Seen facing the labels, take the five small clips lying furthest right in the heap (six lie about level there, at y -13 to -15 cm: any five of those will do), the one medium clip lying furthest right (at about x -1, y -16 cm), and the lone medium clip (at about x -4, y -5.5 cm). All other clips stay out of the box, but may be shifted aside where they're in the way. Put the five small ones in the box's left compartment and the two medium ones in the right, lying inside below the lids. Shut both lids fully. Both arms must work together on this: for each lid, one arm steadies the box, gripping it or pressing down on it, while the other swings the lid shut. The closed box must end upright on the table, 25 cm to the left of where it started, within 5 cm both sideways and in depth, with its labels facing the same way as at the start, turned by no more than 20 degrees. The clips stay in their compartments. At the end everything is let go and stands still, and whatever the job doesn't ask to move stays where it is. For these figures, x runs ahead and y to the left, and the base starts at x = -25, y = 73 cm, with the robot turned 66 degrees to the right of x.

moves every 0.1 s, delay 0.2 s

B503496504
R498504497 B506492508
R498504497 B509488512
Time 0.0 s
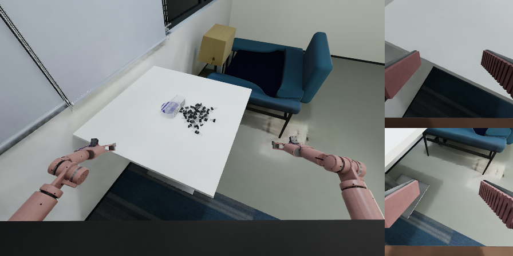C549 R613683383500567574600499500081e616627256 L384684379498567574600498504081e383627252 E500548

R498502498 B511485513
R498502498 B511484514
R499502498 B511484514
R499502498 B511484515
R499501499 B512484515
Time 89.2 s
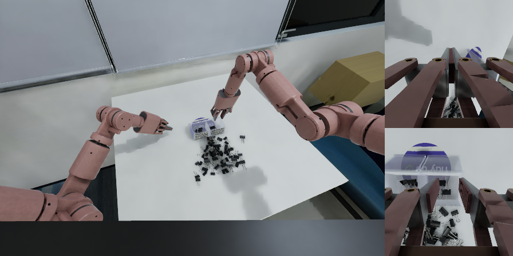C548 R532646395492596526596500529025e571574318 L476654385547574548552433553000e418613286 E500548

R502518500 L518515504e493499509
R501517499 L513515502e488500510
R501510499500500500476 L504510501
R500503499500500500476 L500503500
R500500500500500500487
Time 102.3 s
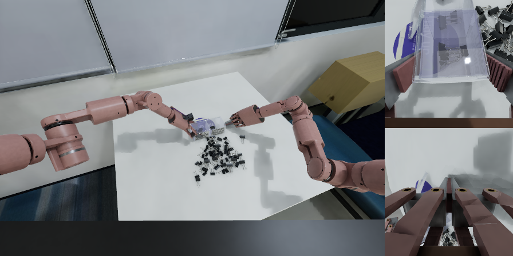C548 R541662401444574538562567460000e587604305 L506659384563576518527500404069e414579321 E500548

R494499504
R488497509
R486497509
R486498509
R487499509
R487499508
R488497509
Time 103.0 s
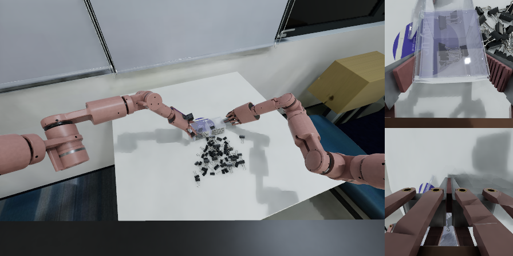C548 R536662405444574538562567459000e585599309 L506659384563576518527500404069e414579321 E500548

R489496511
R492493512
R494490512
R496482511
R497475510
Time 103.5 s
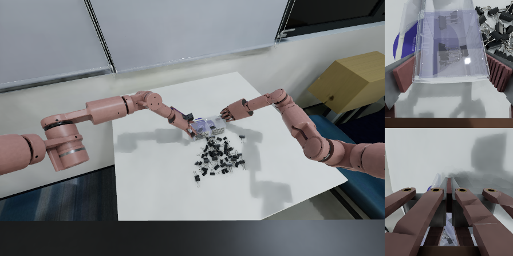C548 R530660410444574537562567459000e583592314 L506659384563576518528500404069e414579321 E500548

R499472504
R501472498
R502475491
R504479485
R506485479
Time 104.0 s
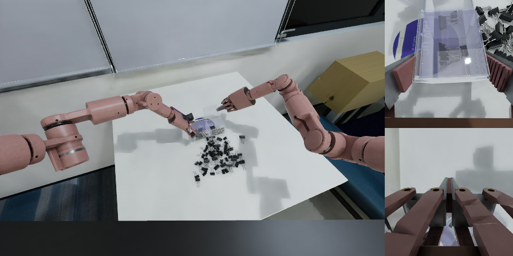C548 R531645412445574538562567460000e583591315 L506659384563576518528500404069e414579321 E500548

R507490476
R507499475
R507505474
R503511477
R499514480
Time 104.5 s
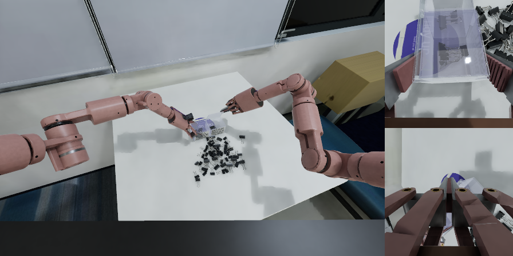C548 R535642399445574538562567460000e582600306 L506659384563576518528500404069e414579321 E500548

R496514483
R495512486
R497507492
R499502497
hold
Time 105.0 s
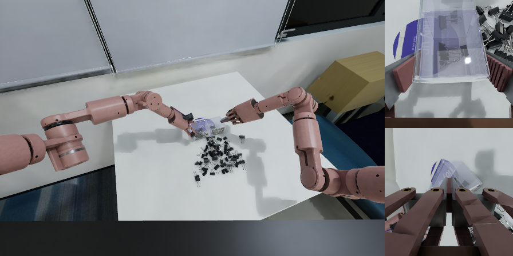C548 R533648391445574537562567460000e581607299 L506659384563576518528500404069e414579321 E500548

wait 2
R500501500
R499502500
R499503500
R500503500
R501503500
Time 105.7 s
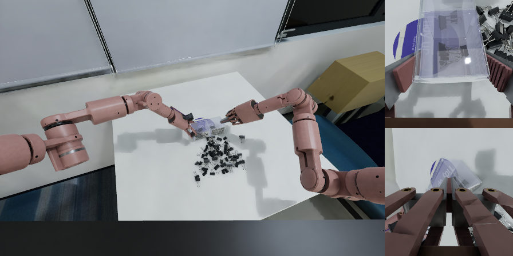C548 R533648391444574538562567460000e581607298 L506659384563576518528500404069e414579321 E500548

R501502500
R500500500
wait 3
R503493498
R506485496
R516479490 L499494500
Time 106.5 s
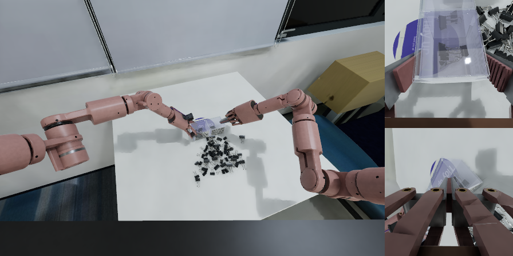C548 R533647391444574538562567460000e582608298 L506659384563576518528500404069e413579321 E500548

R525476485 L499486500
R530479483 L490486498
R531481482 L483488496
R524486486 L467496492
R516491491 L456500488
